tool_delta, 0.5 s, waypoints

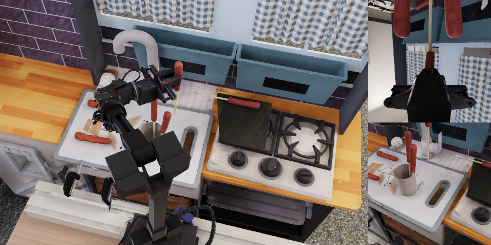R -11 644 535, 84 18 51, -52 1 86, 11. Camera 878, 1 84 55, 100 -1 0

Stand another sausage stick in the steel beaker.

R516491441498488504495
